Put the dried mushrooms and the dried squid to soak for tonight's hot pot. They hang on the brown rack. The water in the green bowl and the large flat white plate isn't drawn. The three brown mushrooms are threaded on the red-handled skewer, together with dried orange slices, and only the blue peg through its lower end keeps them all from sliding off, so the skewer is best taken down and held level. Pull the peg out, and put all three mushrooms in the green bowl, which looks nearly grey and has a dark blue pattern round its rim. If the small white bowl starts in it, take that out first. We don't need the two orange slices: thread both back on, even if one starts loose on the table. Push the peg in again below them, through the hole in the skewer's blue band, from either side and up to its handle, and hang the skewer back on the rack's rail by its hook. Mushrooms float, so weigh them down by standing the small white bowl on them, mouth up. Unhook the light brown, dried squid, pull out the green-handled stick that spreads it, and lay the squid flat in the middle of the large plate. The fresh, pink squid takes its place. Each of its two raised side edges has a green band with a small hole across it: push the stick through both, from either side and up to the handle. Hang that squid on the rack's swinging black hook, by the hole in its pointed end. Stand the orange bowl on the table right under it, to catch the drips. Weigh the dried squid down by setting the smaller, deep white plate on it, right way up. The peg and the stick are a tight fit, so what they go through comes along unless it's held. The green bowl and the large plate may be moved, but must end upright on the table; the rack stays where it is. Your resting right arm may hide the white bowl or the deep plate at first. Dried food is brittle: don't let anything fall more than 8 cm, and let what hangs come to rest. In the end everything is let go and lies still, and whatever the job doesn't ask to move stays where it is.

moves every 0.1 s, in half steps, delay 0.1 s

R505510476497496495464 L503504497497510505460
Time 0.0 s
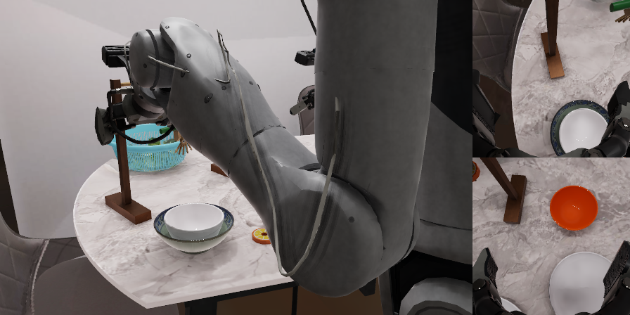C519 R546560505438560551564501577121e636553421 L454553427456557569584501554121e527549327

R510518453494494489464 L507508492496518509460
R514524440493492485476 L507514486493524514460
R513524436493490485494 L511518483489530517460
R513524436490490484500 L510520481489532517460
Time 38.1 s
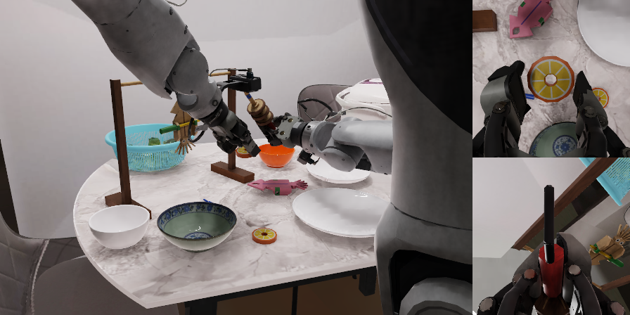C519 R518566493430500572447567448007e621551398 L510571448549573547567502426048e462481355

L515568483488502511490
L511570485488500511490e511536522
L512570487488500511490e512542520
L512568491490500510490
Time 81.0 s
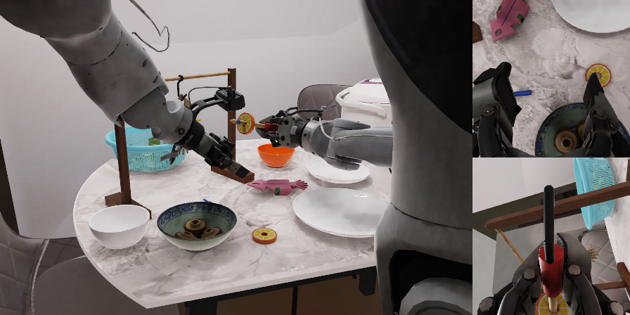C519 R518566492430500572480596481007e627553405 L504576437565565541545511411072e461491347

L518532461484514530500
L519534463482514532500
L521534465482514530500
L514518479491510516500
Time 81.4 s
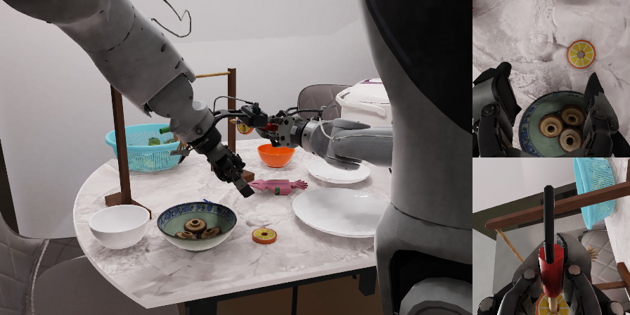C519 R518566492430500572480596481007e627553405 L507584429550583526534508406072e461487349

L512516481493508516500e504482526
L507522478490508521500e505480532
L515520474488510519500
L506510489494506511500
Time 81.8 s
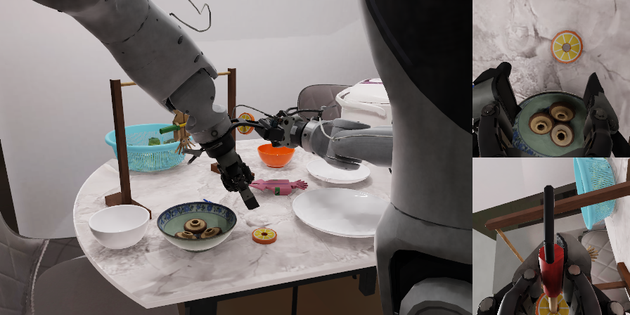C519 R518566492430500572480596481007e627553405 L509588424540590517527506404072e461485354

L506508490496504509500
L502512489494504511500
L508512488494504510500
L506508490495504507500
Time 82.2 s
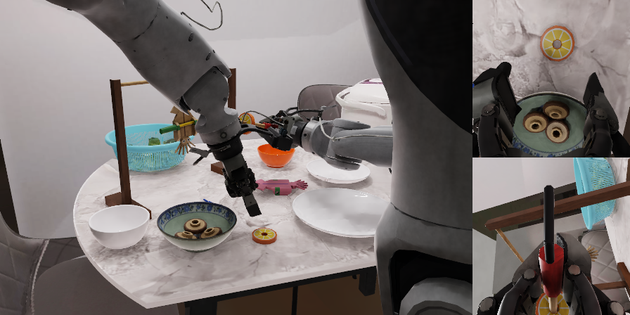C519 R518566492430500572480596481007e627553405 L510590421534593512524504403072e462484357

L506508490495504507500
L504508491496504509500
L504510491496504509500
L503506495
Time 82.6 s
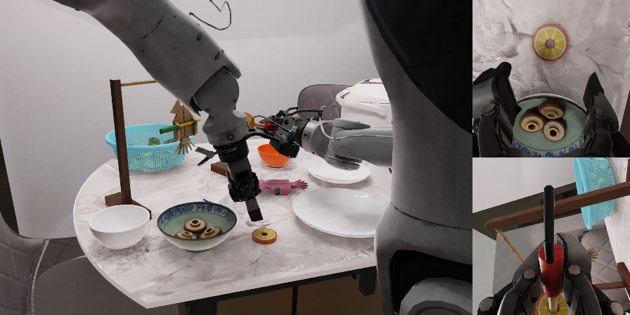C519 R518566492430500572480596481007e627553405 L511592419528596508521502402072e463484360

hold
hold
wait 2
L507516503
L516534507
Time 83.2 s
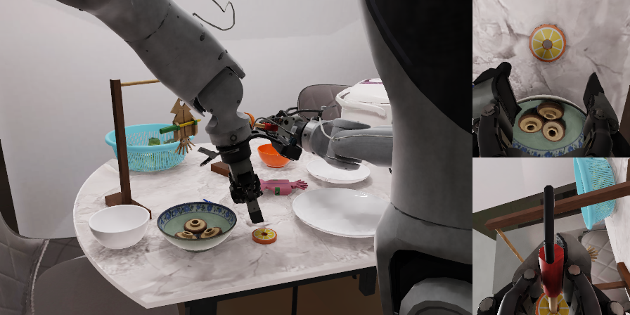C519 R518566492430500572480596481007e627553405 L512593419526596507520501402072e464485361

L519544504
L519540502
L515532503
L510518500
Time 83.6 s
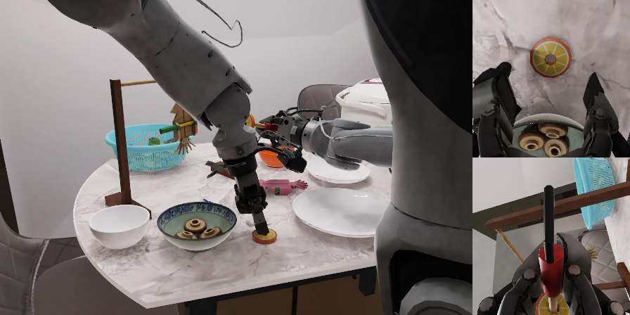C519 R518566492430500572480596481007e627553405 L515600421526596507520502402072e466489365

L506516501
L506516501
L508518500
L508516500
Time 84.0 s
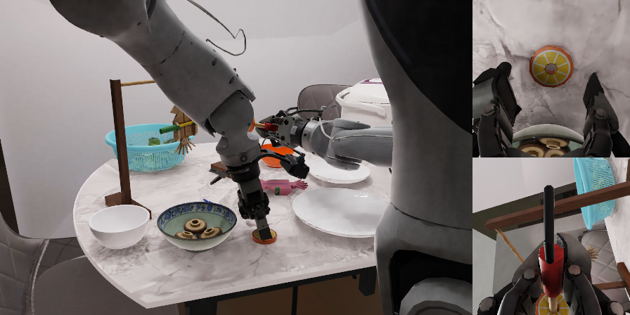C519 R518566492430500572480596481007e627553405 L516603421526596507520501402072e467491366

L506514501
L506514501
L506514501
L506510499500500498465
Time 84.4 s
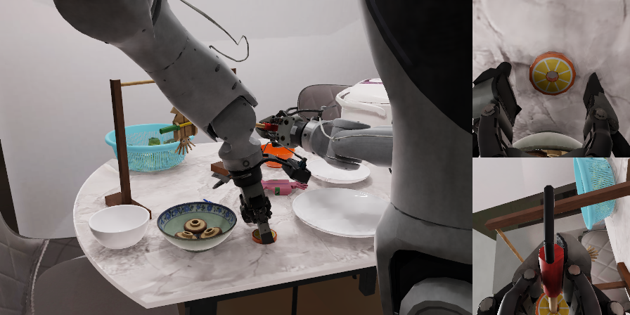C519 R518566492430500572480596481007e627553405 L517606422526596507520501402072e468493368

L502506500500500498465
L500502498500500500476
L502502498500500500490
L502502498500500500491
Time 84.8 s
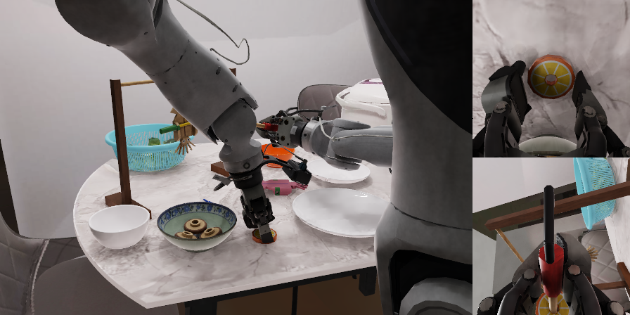C519 R518566492430500572480596481007e627553405 L517606422527596507520501402047e468493368

L500502498500500500491
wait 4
L500472500500500498490
L498442502501498496490
L489430523511494483490
L481436535517490474490
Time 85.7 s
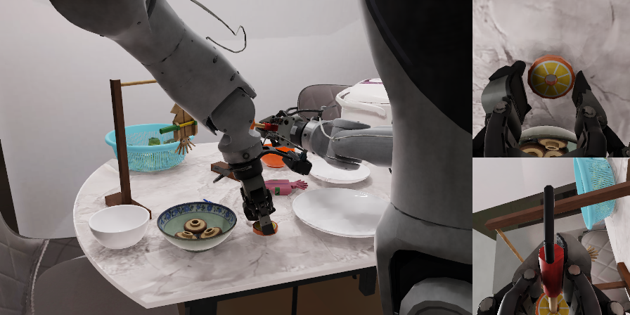C519 R518566492430500572480596481007e627553405 L518600422531595508521501402047e466490365

L471448537516486472490
L471452537516484472490
L469456535518484470490e487508452
L470460531516486470490
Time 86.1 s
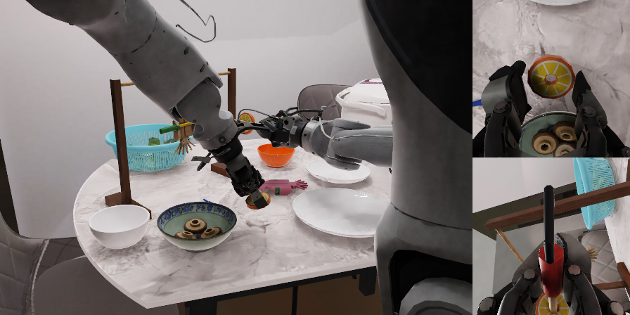C519 R518566492430500572480596481007e627553405 L514589429549584523531508405047e462488356

L468464530516486470490
L468464531516486470490
L466466530516486470490
L468468530516486470490
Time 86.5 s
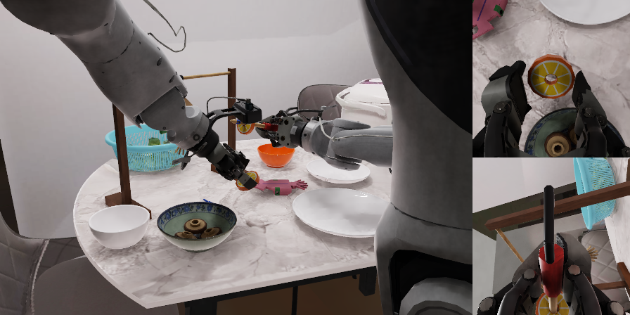C519 R518566492430500572480596481007e627553405 L508580436564568537542510410046e461491350

L467470528516486470490
L467472526516486470490
L467472526516486470490
L469474527514486470490
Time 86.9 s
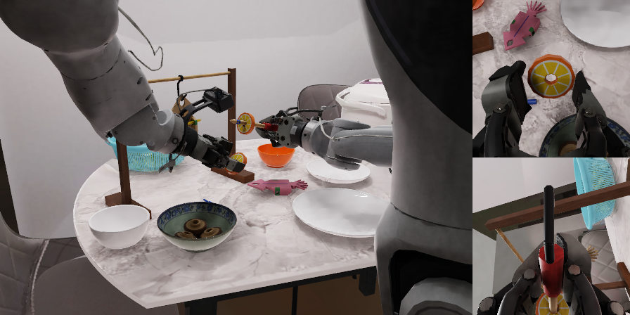C519 R518566492430500572480596481007e627553405 L502573442572546551553511416046e462495348

L471474527514486470490
L471472527516486470490
L471472527516486470490
L471472527516486468490
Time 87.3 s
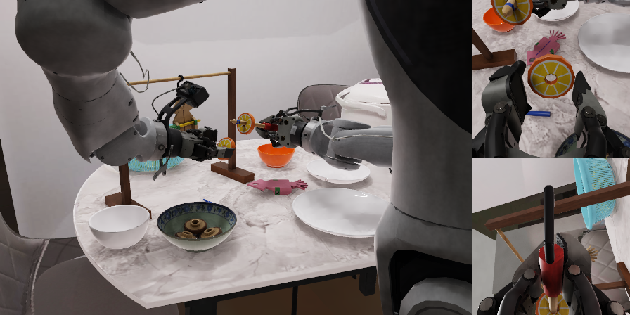C519 R518566492430500572480596481007e627553405 L496567447575524562562508422046e464501350

L471472527516488468490
L469472525516486470490
L481486516509492484490
L495498505503498493490
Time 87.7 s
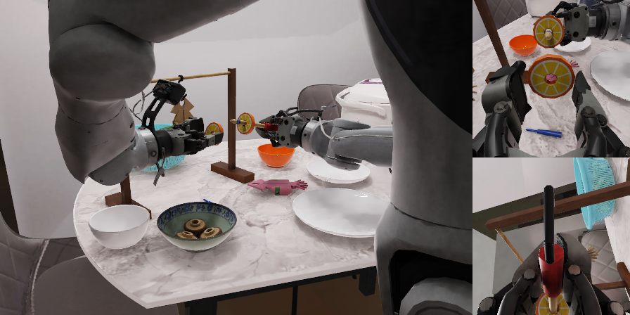C519 R518566492430500572480596481007e627553405 L491561452572502569569502428046e468508354

hold
hold
hold
hold
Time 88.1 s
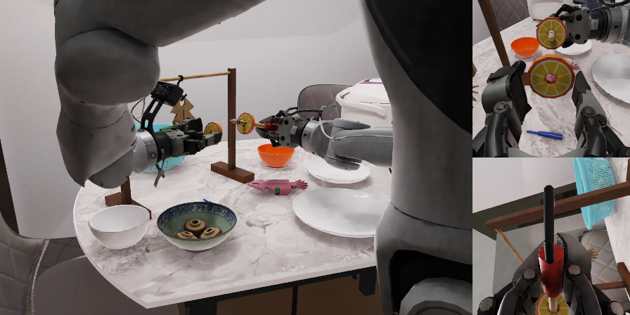C519 R518566492430500572480596481007e627553405 L490561452571499570570501429046e469509355

L510486508
L517474515498500500490
L521464522
L519464522
L521478522
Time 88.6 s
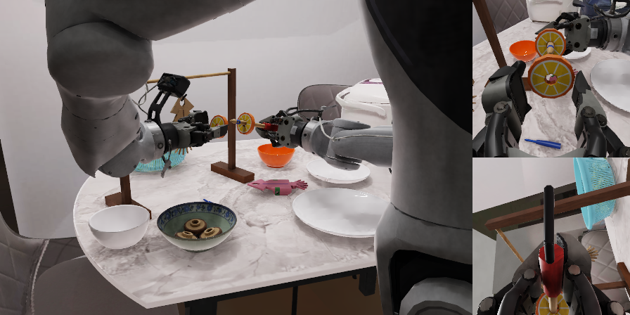C519 R518566492430500572480596481007e627553405 L494557455571500570570500429046e467507354

L517488521
L519498520
L521502522
L524508526
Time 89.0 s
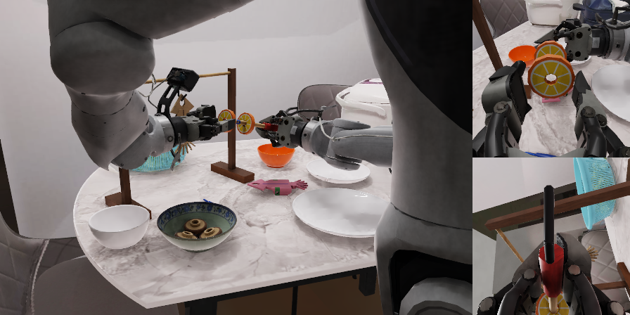C519 R518566492430500572480596481007e627553405 L498555459572500570570501428046e468506356

L524510526
L518506519e507498521
L514506515e504496518
L514506515
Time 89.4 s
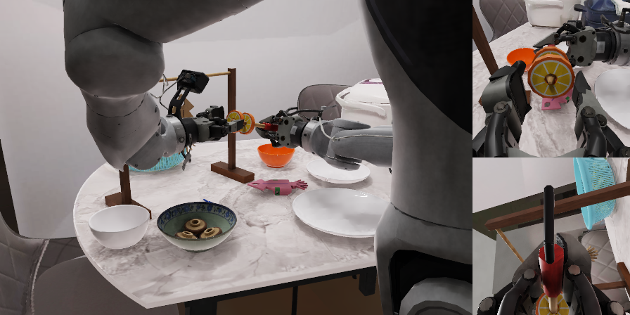C519 R518566492430500572480596481007e627553405 L502557464571499570570500429046e470508360

L513506514
L511504512
L508506510
L508504510
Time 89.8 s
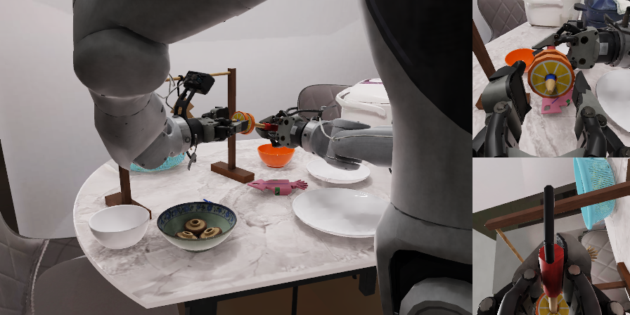C519 R518566492430500572480596481007e627553405 L505557466572500570570501428046e471508362

L508504510
L506504509
L503502505
hold
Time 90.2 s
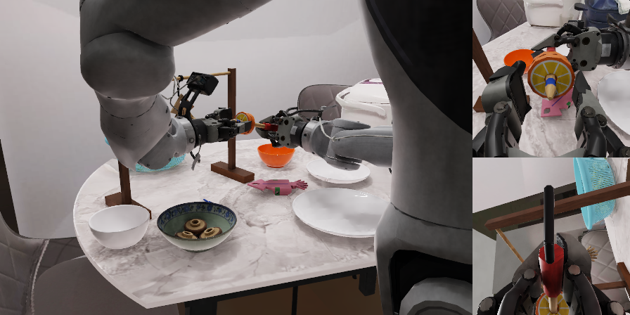C519 R518566492430500572480596481007e627553405 L506558468572500570570501428046e472509364

hold
hold
L500500502500500502521
L500500500500500502521
L500498500500500500516
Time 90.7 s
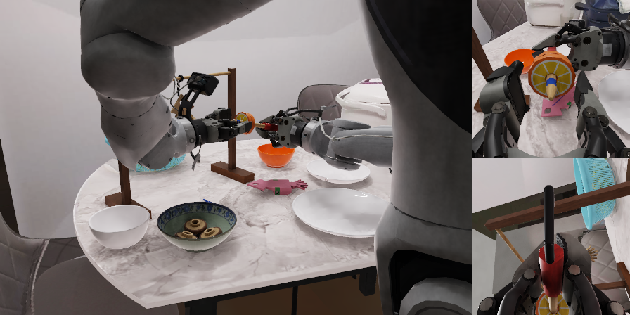C519 R518566492430500572480596481007e627553405 L507558468571500570570501429057e472509364

hold
hold
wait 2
L487494486
L474490475
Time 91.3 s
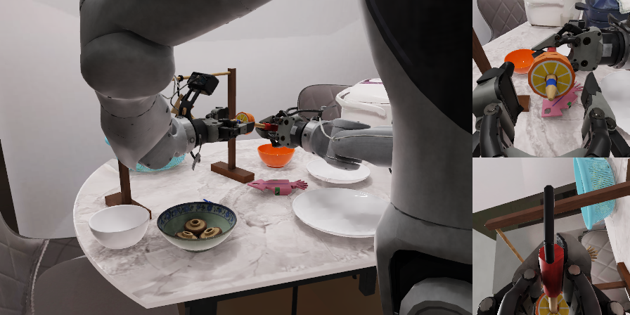C519 R518566492430500572480596481007e627553405 L506558467571500570570501429067e471509363

L464488467
L466486464
L463486463
L463486463
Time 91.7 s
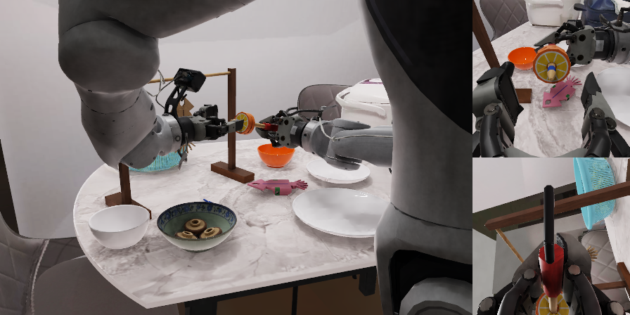C519 R518566492430500572480596481007e627553405 L500556462571500570570501429067e469506359

L477498478492494502464
L490508492484486503464
L497512497478480503475
L493514495474478502493
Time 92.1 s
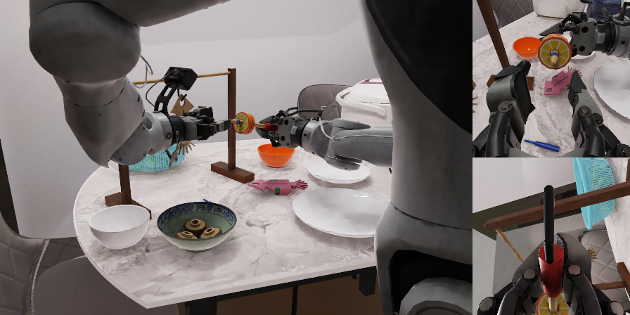C519 R518566492430500572480596481007e627553405 L495556458566507575575496434035e465502351

L495514495474476502500
L497514495474476504500
L500516492472478502500
L498514492472478502500
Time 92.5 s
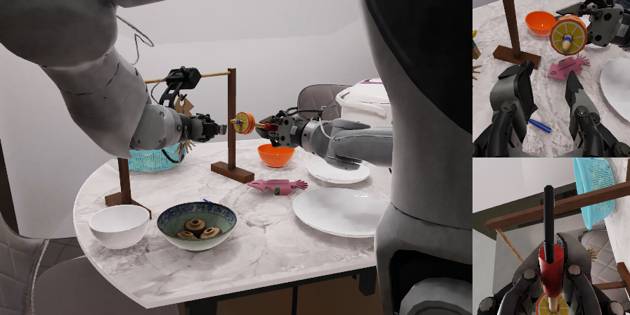C519 R518566492430500572480596481007e627553405 L493560457551525582586486451031e462497342

L498514492472476504500
L499514494472476504500
L499516494472478502500
L497516495474476502500
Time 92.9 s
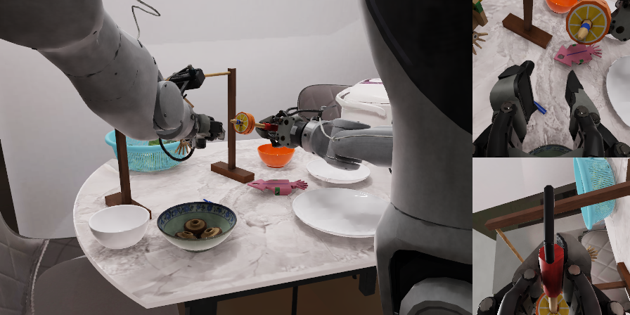C519 R518566492430500572480596481007e627553405 L492564456535544583594480471031e461493338

L497516495474476504500
L499516494472478502500
L497516497472478502500
L498518498474478504500e502508518
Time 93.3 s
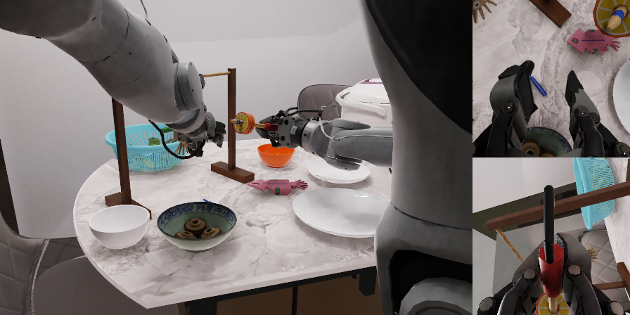C519 R518566492430500572480596481007e627553405 L489569455519562577597479494031e460491339

L500522500474478504500e503512524
L503526497474476502500
L505530497472476502500
L505532497472478502500
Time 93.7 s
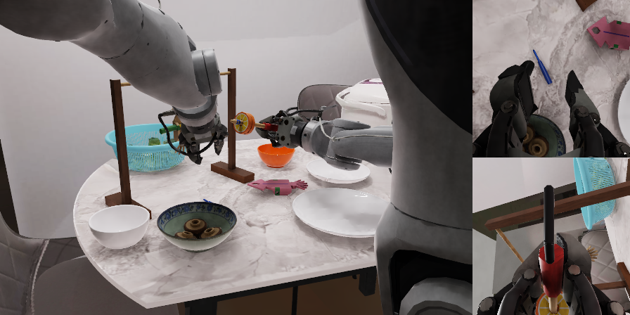C519 R518566492430500572480596481007e627553405 L488574453504576564597482516031e461492345

L504532501474478504500
L504538499472476504500
L512542497474478504500
L516540499478480503500
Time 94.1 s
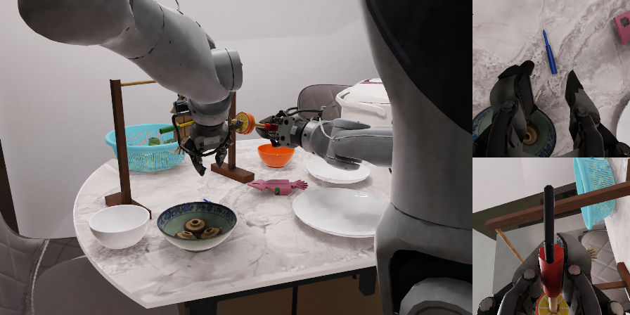C519 R518566492430500572480596481007e627553405 L488581453491588547593490536031e463494355

L516534497482486500500
L514528499488490501500
L508524498490490502500
L511522496490492500500
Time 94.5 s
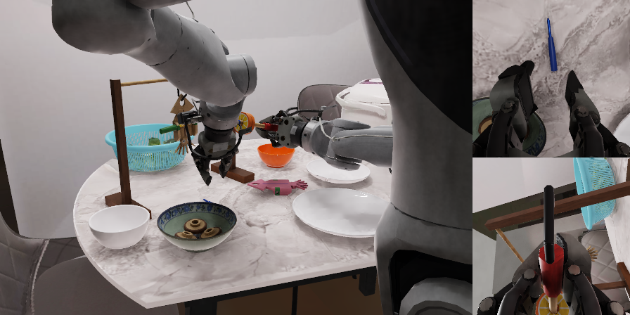C519 R518566492430500572480596481007e627553405 L490587452486592536589496545031e466496363

L507518496492494500500
L508516498494494499500
L507516496494494501500
L507516496494494501500
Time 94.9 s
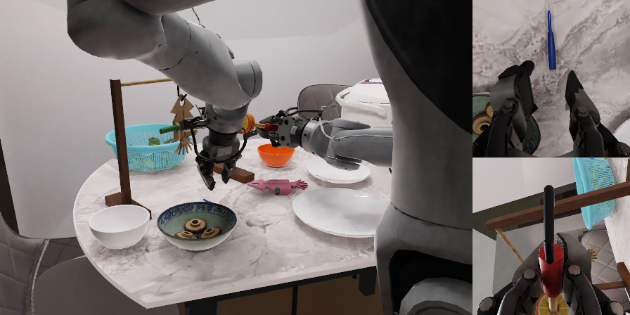C519 R518566492430500572480596481007e627553405 L491591452484594530587499550031e469498367

L507516496494496499500
L505510497
L502504498
L502504498
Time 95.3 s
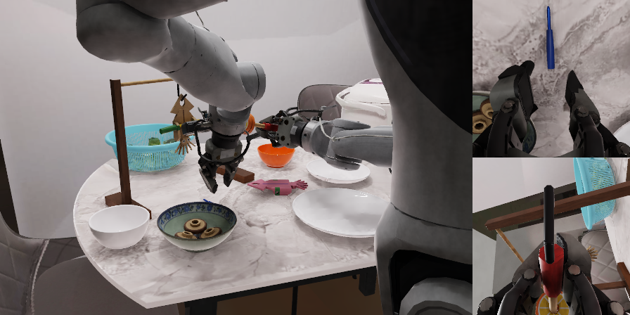C519 R518566492430500572480596481007e627553405 L492592452484595527585500552031e470499369

L502504498
L502504498
L502504498
L502504498
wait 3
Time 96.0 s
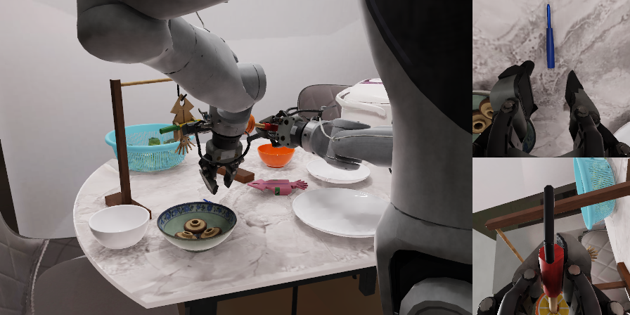C519 R518566492430500572480596481007e627553405 L493593451484595526585500552031e470500369

hold
L497516503
L493534508500498500500
L493540508
L495536507498498502500
L495528505
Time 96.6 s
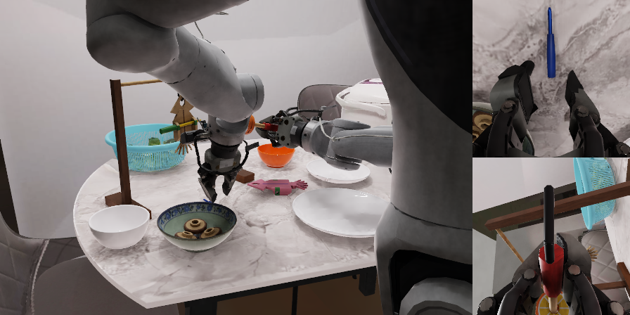C519 R518566492430500572480596481007e627553405 L491599452483595526585501553031e472503370

L499516504
L498512502
L499512504
L497514505
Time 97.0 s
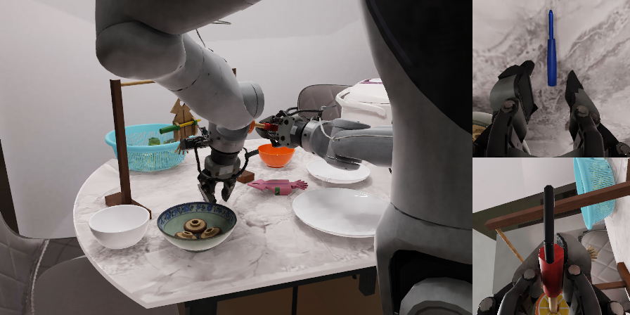C519 R518566492430500572480596481007e627553405 L491603453482595525584501554031e474505372

L497514505502498500500
L497514505
L501514504e504498509
L501508504e503492512
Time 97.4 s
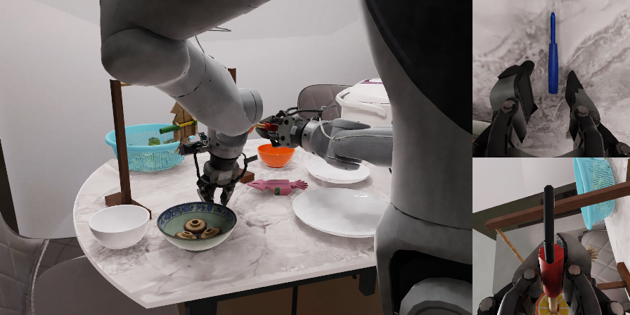C519 R518566492430500572480596481007e627553405 L491606453482595525584501555031e475506372

L497500503500502502470
L495496505500500500470
L499496504500500500482
L499496504500500500491
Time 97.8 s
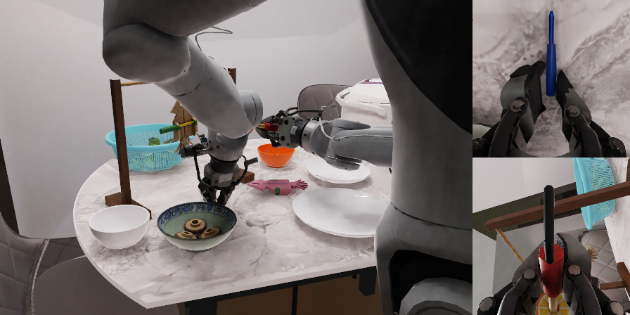C519 R518566492430500572480596481007e627553405 L491607453482595525584501555010e475506373

L498496502500500500491
L498496502500500500491
hold
hold
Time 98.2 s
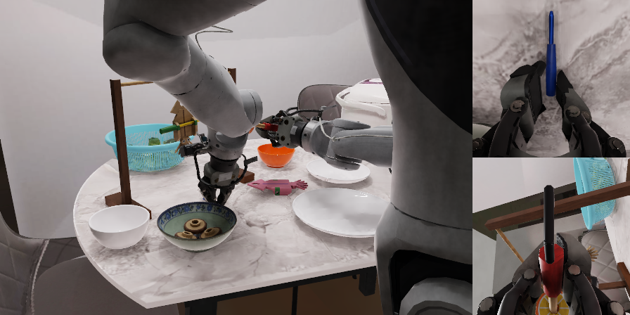C519 R518566492430500572480596481007e627553405 L491606454482595525584501555010e475505374

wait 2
L502470500502500500491
L504440499503500497491
L515430501515498486491
L526438498524494476491
L533448491525492472491
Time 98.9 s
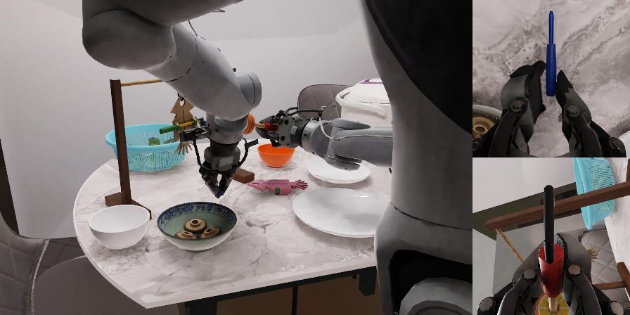C519 R518566492430500572480596481007e627553405 L493595454488594532583492555010e471502368

L539450490525492472491
L538448488525492472491
L542448485524494470491
L543446482525494472491
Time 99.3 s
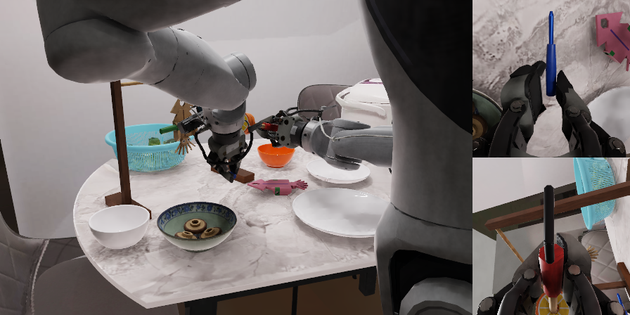C519 R518566492430500572480596481007e627553405 L500584453504588548576466555010e466504352

L545446480525492472491
L548442477525492472491
L548440475525492472491
L549436481525494472491
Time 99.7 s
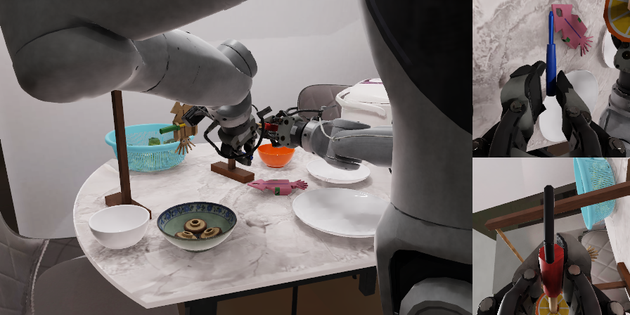C519 R518566492430500572480596481007e627553405 L508573450516577562565444551010e465506340

L550436483523494473491
L531446500520494477491
L513458514515496483491
L497478515509496492491
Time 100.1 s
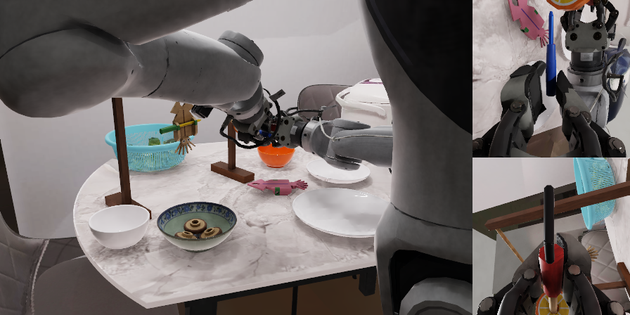C519 R518566492430500572480596481007e627553405 L518559448527559576550424542010e466507329

L490496510e504510499
L490504508
L490502510
L492502510
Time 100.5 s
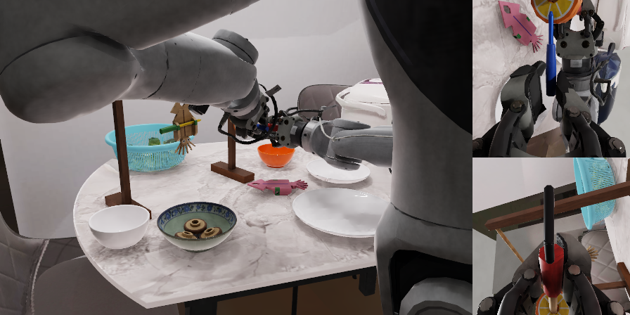C519 R518566492430500572480596481007e627553405 L516557451528557577548422540010e466508329

L493500506
L498498502
hold
hold
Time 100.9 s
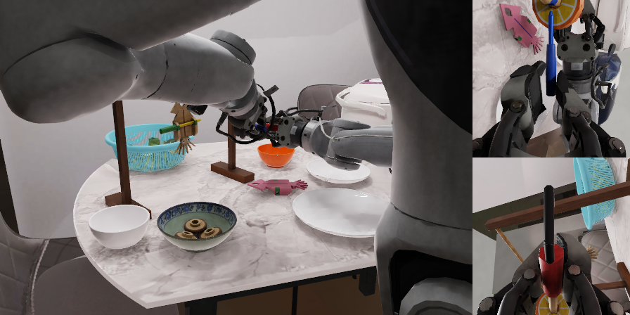C519 R518566492430500572480596481007e627553405 L515557452528557577548422540010e466508330

L501502506498498498491
L504504509495494497491
L504502507497496497491
L503500503
L498502502
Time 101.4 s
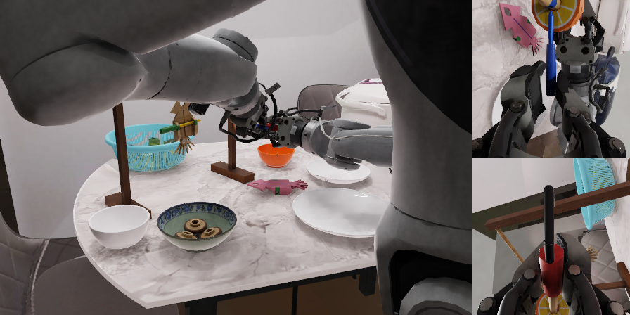C519 R518566492430500572480596481007e627553405 L516558453527558577546422543010e467509331

L498502502
L498502502
L497500505
L495500507
